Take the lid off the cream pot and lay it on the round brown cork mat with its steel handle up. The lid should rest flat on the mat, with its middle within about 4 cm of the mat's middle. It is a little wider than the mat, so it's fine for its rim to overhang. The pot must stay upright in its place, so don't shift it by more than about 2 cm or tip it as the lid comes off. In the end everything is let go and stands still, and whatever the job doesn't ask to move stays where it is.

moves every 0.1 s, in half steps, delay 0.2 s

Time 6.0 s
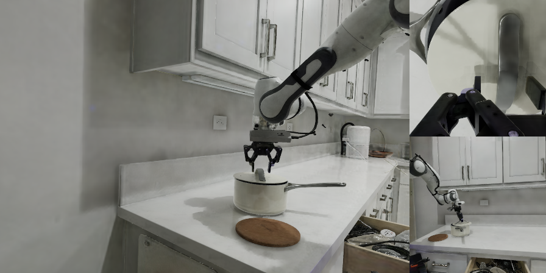C503 R553547493504597524400502509056e614438387

R495512512
R495512512502498503460
R497512511502498503460
R498510508501498502460
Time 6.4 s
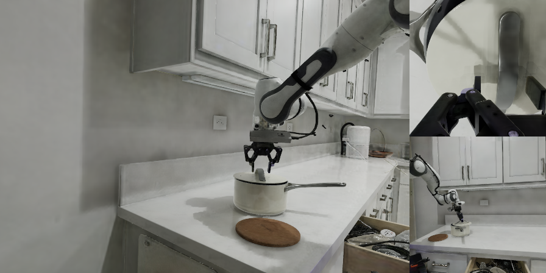C503 R553547493504597525400502509054e614438387

R499506505501498502460
R498500501500498500466
R497498499500498500475
R499498498500498500478
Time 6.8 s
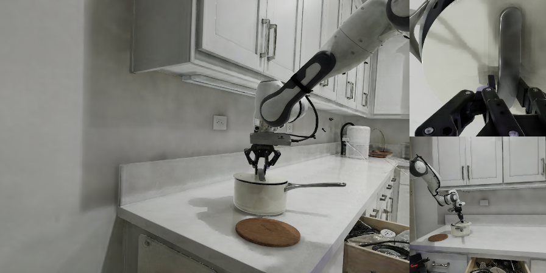C503 R552549495502597526400500508024e614438388

R499498498500498500477
R499498498500500500477
hold
hold
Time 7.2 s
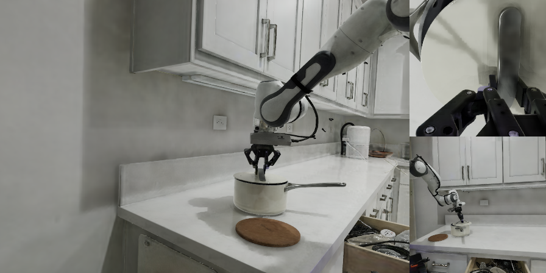C503 R552549495502597526400500507022e614438388

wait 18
R502484496
R503470494
R505454476
R508442458
R508438426
R508440397
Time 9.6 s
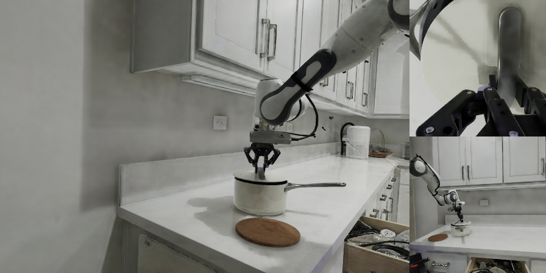C503 R552547494502597526400500507022e615437386

R501450361
R499460337
R493472322
R492482316
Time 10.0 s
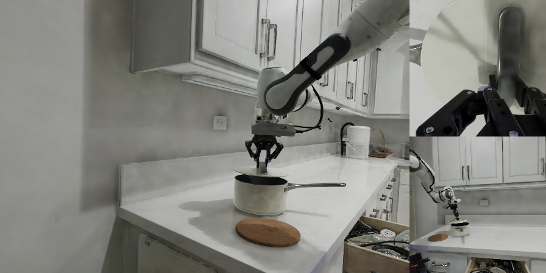C503 R550540480502597525400500508022e619433377

R488494322
R487504332
R492518362505500497490
R495528386505500497490
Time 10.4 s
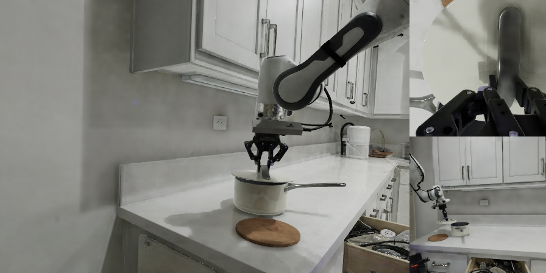C503 R545540452501597523400499508022e626429363

R500546424506500499490
R502558451507500501490
R505580481507498501490
R508596498505498501490
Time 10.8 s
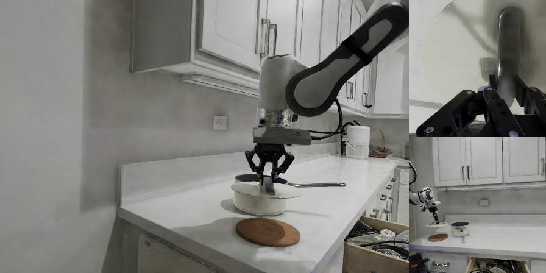C503 R544546432503597523400501508022e629428357

R507600512
R503598521
R500576525
R496556525
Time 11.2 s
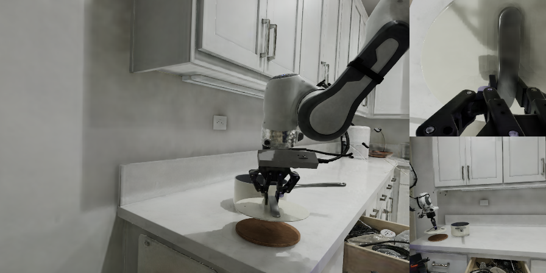C503 R546559429504597525400502508022e626428360

R492530523
R489512520
R488500519505498504490
R487496517505498504490
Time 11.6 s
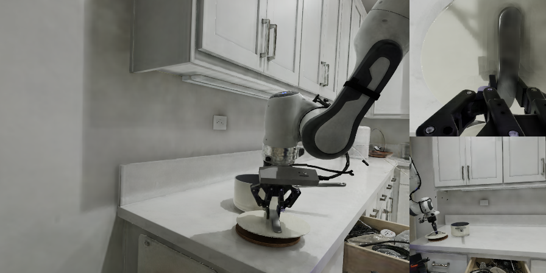C503 R548568430504597524400502508022e621430365

R487496517504498502490
R487496517
R488498516
R489498513
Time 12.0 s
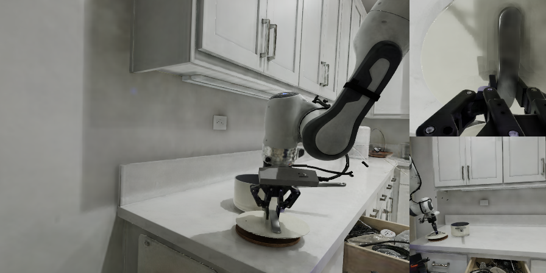C503 R548568430504597524400502508022e621430366

R493502508
R495502503
R496504500
hold
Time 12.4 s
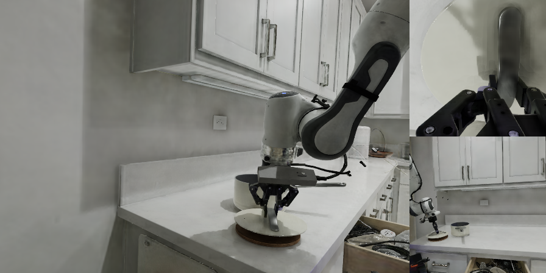C503 R547567432503597526400501508022e620430367

hold
hold
hold
hold
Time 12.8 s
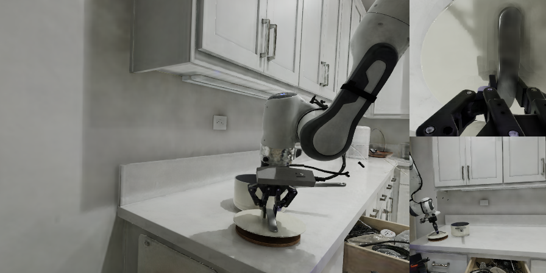C503 R546568432503597525400501508022e620430367

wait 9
R502504499
R502510499
R502514499
R502520499
R501524497
R501526497
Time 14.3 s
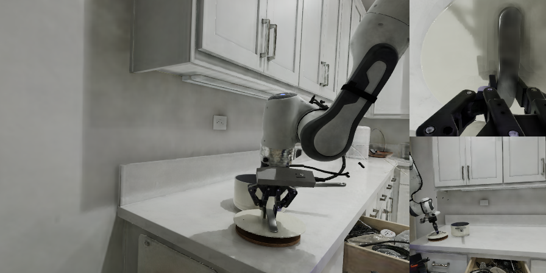C503 R546568433503597526400501508022e620430368

R499526498
R500528500
R500528500
R500522500
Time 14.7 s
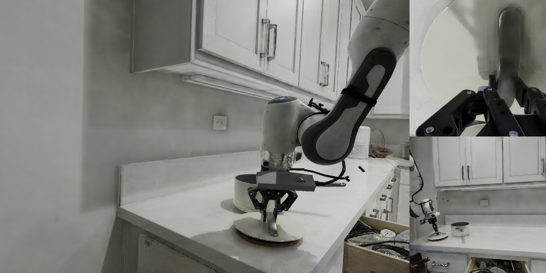C503 R546571432503597526400501508022e618431369

R498520501
R499518503
R498518504
R498520504
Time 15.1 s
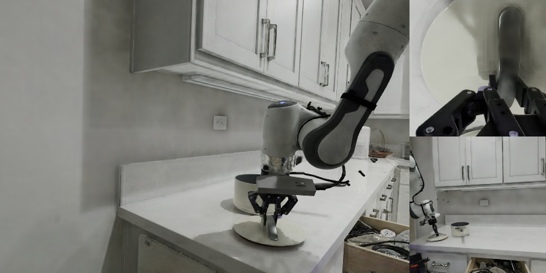C503 R547573432503597526400501508022e617431371

R499522503
R499526503
R500500500500500500490
hold
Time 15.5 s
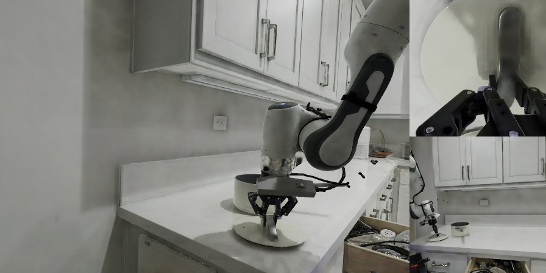C503 R546574432503596527400501507022e617431371

hold
hold
R500500500500500500530
R500500500500500500530
R500500500500500500530
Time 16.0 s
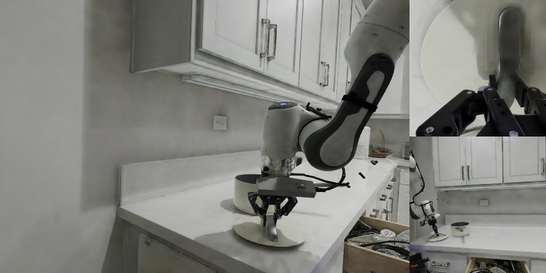C503 R546574432503596527400501507022e617431371

R502502496500500500522
R505506493499500498513
R505506493499500498505
R506506494
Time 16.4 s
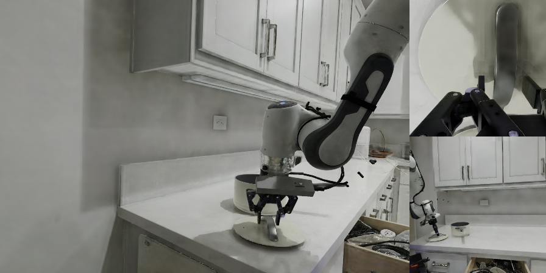C503 R546573433502596527400500508050e617431371

R506506494
R507506496
R507504496
R503504498
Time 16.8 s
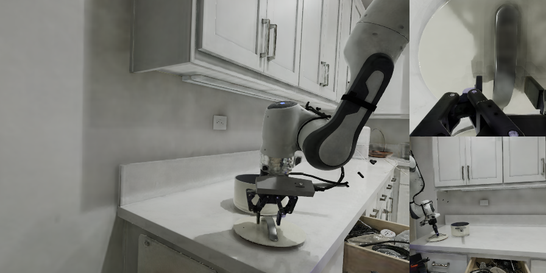C503 R546573433503596527400501507052e617431371

hold
hold
R501488497500500500508
R499476494500500500508
R500452488500500500522
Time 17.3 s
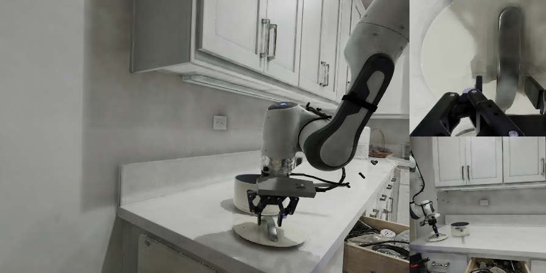C503 R546574432503596527400501507053e617431371

R500428484500498500516
R502400478501498497524
R507380475501498497515
R508380474502496499508
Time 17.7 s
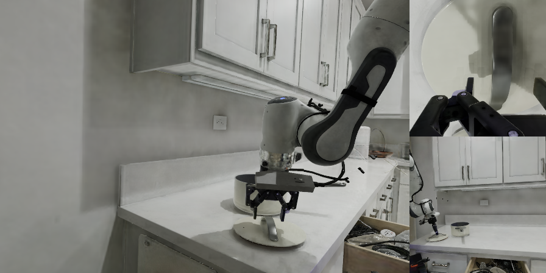C503 R545569431502596526400500509075e619430367

R510390478
R511416482
R513438486
R512466489
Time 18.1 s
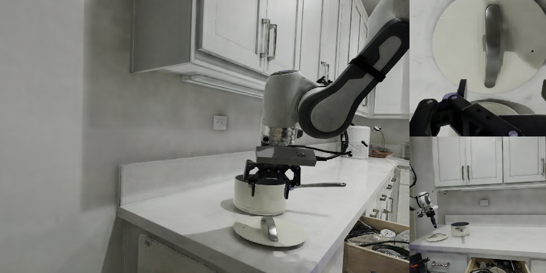C503 R545553429502596527400500509087e628428357

R508482491
R508492493
R506496494
R506496494
